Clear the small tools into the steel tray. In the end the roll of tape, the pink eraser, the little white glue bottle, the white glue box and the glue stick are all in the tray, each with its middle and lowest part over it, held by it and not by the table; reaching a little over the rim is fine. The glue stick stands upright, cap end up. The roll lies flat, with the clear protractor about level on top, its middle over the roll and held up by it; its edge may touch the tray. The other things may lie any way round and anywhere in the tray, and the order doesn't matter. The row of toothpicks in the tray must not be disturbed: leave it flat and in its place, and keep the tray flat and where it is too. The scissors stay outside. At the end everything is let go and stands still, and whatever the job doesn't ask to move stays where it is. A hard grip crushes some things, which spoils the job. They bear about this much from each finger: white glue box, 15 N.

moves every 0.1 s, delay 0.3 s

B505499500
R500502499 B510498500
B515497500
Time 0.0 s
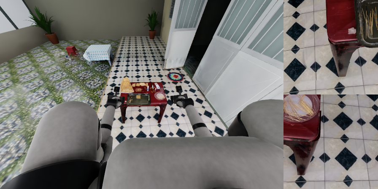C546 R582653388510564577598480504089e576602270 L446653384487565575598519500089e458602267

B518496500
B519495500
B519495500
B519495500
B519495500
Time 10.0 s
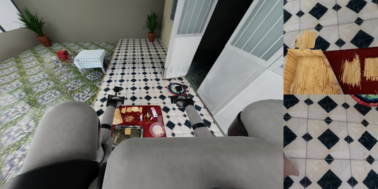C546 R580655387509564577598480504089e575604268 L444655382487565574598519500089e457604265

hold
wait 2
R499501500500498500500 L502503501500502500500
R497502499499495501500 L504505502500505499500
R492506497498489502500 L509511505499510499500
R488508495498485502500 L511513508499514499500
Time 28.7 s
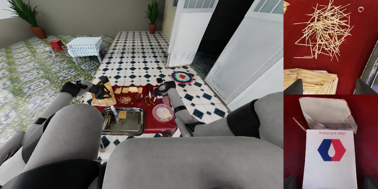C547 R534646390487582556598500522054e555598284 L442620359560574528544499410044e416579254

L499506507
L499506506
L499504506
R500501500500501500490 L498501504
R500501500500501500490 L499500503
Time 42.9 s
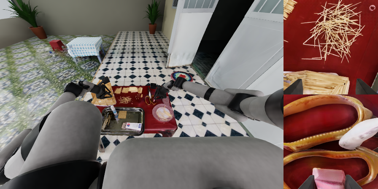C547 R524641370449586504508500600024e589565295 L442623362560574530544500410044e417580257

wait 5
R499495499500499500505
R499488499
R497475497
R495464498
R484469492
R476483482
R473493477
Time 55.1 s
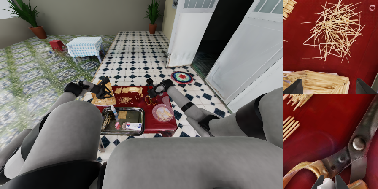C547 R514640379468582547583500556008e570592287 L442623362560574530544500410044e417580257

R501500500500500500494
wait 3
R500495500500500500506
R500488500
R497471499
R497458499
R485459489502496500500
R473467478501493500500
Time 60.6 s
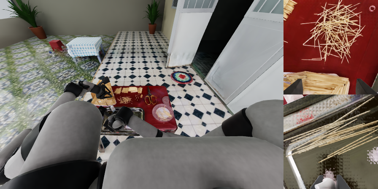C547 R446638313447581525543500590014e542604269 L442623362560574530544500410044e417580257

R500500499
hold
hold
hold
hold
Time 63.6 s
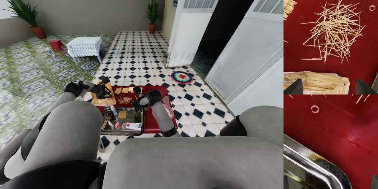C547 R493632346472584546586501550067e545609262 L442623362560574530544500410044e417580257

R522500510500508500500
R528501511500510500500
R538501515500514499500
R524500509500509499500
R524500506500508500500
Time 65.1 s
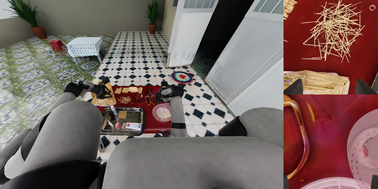C547 R536633360499586551600501501067e544609264 L442623362560574530544500410044e417580257

R512507505499504499500
R511505505500503499500
R508504505500503500500
R505505505e491498502
R502507505e490498502
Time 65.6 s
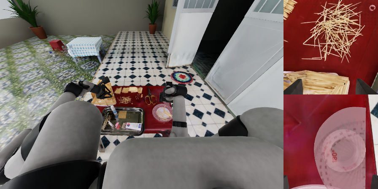C547 R544635361504587550600501492067e543609265 L442623362560574530544500410044e417580257

R498507504
R497509504
R501509504
R501506503
R501504501e495500500
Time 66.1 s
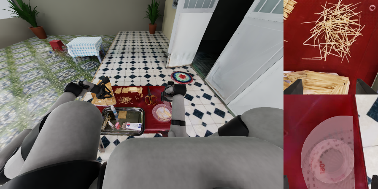C547 R547637364505586550599501488067e541608266 L442623362560574530544500410044e417580257

R500502501e494500500
R497501501
R495501501
R498502500
R499502500
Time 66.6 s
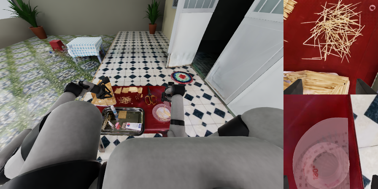C547 R549638365507586550599499488067e540608267 L442623362560574530544500410044e417580257

R499502500
hold
hold
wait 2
R501506503
R501511506
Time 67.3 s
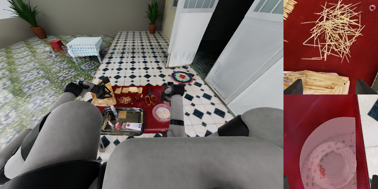C547 R547638365505587550599501488067e539608267 L442623362560574530544500410044e417580257

R501509504
R503508503
R502507505
R502509504
R502507505
R503505505
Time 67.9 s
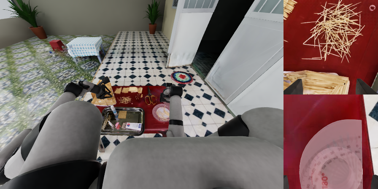C547 R547643366505587550599500489067e539608267 L442623362560574530544500410044e417580257

R503505504
R503505505
R502503504500500500491
R502500502500500500491e495499501
R502500501500500500488e494500500
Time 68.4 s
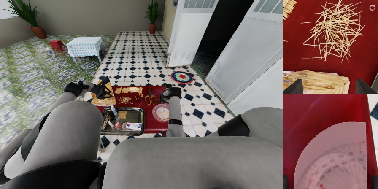C547 R547646368505587549599500489067e539608267 L442623362560574530544500410044e417580257

R500499500501501501494
R500500500501500501490
R500501499500500501493
R500501499500500500494
R500500500500500500494
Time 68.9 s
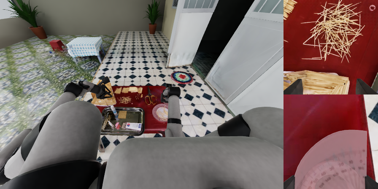C547 R548646369506586550599500489052e538607268 L442623362560574530544500410044e417580257

R501500500500500500504
hold
R500495500500500500506 L507501500499500500518
R500489499 L514502500499500501518
R501479501 L527503500499500502511
R503473503 L535504500499500503500
R504473505 L534503500499500503500
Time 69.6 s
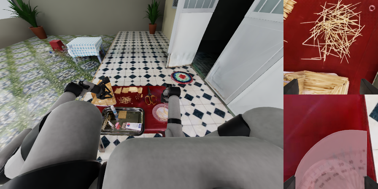C547 R547646368505587549599500489051e538607268 L443623362560575529544499410056e417580257

R513478508 L532502502499500503500
R522484509 L532502503499499503500
R530486510 L538502502500500503500
R520488508 L525500501
R521491509 L524500502500500502500
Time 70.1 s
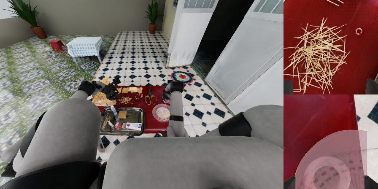C547 R550637369505587549599501489051e540606271 L458625362556579527545499410061e419581260

R529494510 L529503502499499504500
R540495511 L539503501499500503500
R523498508 L527500501
R523498508 L523499504500500502500
R528498509 L529502502499500504500
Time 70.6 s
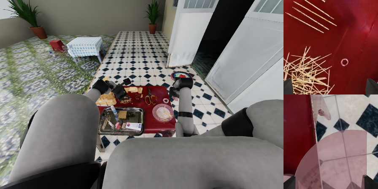C547 R563633373505586550599501489051e550605275 L474627362552582525544499410061e424583266

R538497511 L540502501499501503500
R525496509 L525501502
R523497509 L522500504500499502500
R528498511 L528503502499499504500
R538496512 L539503500499500503500
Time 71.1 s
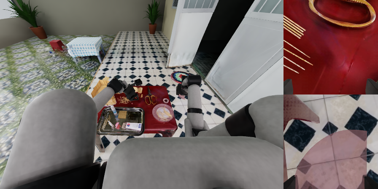C547 R576633376506587549599500489051e560602279 L490628362550584522543498410061e430584273

R526495509 L528500501
R522496508e519490505 L524500504500500502500
R523498509e521489506 L528504503499499504500
R535497508 L539504500498500504500
R526494507 L528500500
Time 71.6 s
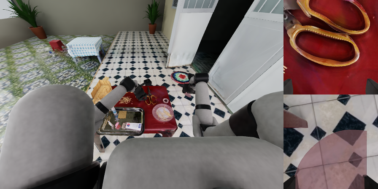C547 R588632380505587550599501490051e569598282 L503629363546586521543499410061e439585280

R513496506 L525499503500500502500
R509498505 L528503502500499504500
R510499504 L539504500499500503500
R509497504 L530500499
R505498503 L525500502500500502500
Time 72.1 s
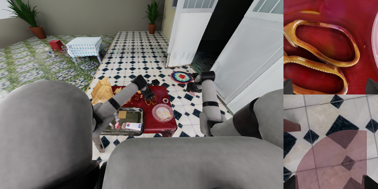C547 R597631383505587550599500489051e575594284 L516631364541589519544499410061e448585287

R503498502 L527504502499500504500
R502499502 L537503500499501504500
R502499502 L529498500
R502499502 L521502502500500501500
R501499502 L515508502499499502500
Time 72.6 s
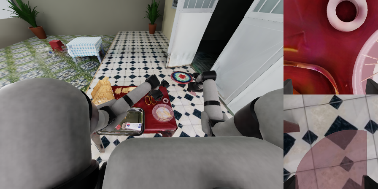C547 R599631384506587550599500489051e576593285 L529633364538591517544498410061e460584293

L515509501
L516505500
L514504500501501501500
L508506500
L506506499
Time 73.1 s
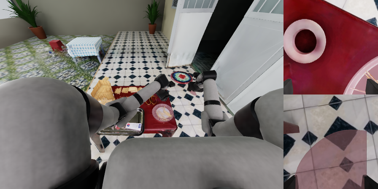C547 R599631384506587550599500489051e577593285 L540635365535593515544498410061e471582296

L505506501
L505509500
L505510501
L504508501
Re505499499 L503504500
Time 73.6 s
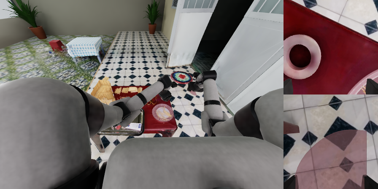C547 R599631384506587550599500489051e577593285 L544636365534593516543499410061e475582297

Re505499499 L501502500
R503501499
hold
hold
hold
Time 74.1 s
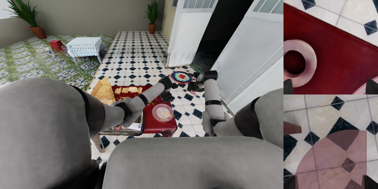C547 R599631384505586550599501489051e578592285 L546639365534593515543499410061e477582296

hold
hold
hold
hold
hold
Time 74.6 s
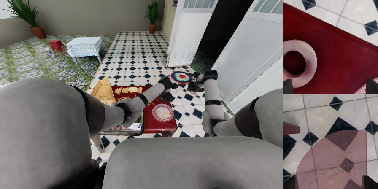C547 R599631384505586550599501489051e578592285 L546639365534593516543500410061e477582296

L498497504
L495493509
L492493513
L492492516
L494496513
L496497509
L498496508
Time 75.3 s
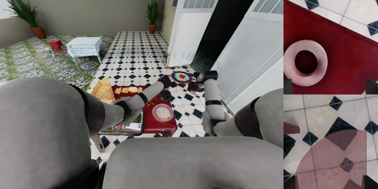C547 R599631384505586550599500489051e578592285 L544637369534593516543500410061e477580297

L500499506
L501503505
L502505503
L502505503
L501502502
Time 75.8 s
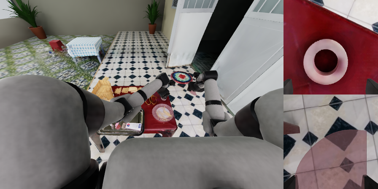C547 R599631384505586550599500489051e578592285 L542637372534593516543500410061e477578299

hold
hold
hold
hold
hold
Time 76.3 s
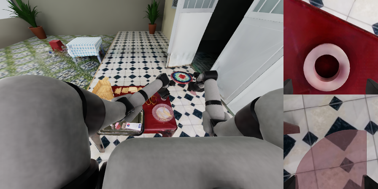C547 R599631384505586550599500489051e578592285 L543638373534593516543500409061e479578299

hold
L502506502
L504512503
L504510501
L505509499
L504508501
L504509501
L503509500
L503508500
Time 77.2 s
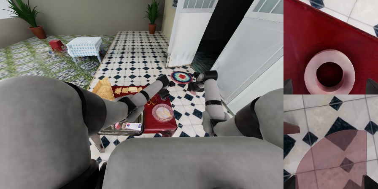C547 R599631384505586550599500489051e578592285 L544642375534593516543500410061e481577299

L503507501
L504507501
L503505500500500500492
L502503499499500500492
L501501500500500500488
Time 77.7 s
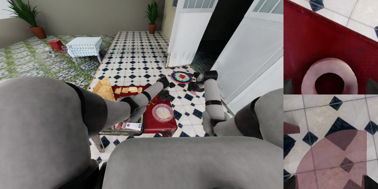C547 R599631384505586550599500489051e578592285 L545645375534593516543500410061e484577299

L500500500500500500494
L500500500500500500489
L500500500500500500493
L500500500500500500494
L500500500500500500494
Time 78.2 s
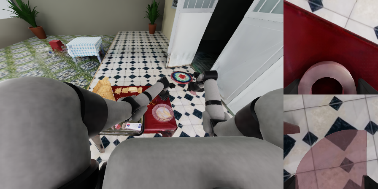C547 R599631384505586550599500489051e578592285 L546647375534593515543499410047e485577299

L500500500500500500504
hold
L500494499
L501488499
L497477498
L495470495499502501500
L483477490500505501500
L472489484500507501500
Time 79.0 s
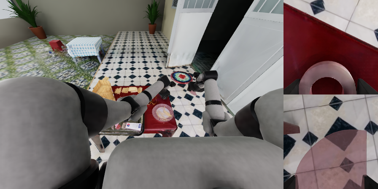C547 R599631384505586550599500489051e578592285 L546642375534592516544500410046e483577299

L465501480499507501500
L461508479498506502500
L464506478498507501500
L466506476498508501500
L476507483499506501500
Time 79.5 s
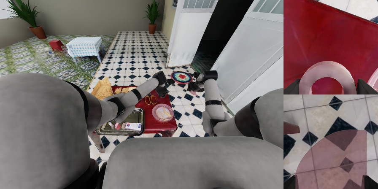C547 R599631384505586550599500489051e578592285 L537632370536592514534501406046e468577298

L476507483499506501500
L475505478499508500500
L468505475498509500500
L474508483498506501500
L476507482498506501500
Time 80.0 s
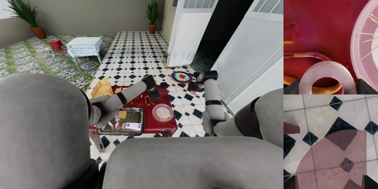C547 R599631384505586550599500489051e578592285 L525633362536593511525501403046e453578294

L476504477499508500500
L468505474499509500500
L473508481498505501500
L475507481498505501500
L475503479499508500500
